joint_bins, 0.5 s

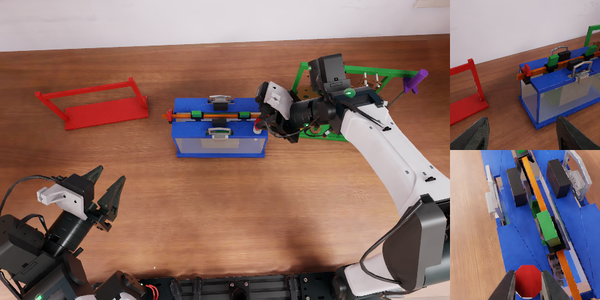R joints 10 100 77 -42 -43 -51, 373 -69 176, 19 72 -67, 95 -30 -6, 17. L joints 39 33 29 -25 64 27, 232 250 249, 88 -44 -21, -45 -89 -1, 47. Camera 72 27 797, 35 -1 -94, -4 -100 0

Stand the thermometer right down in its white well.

129 128 130 126 128 125 0 128 128 128 128 128 128 129
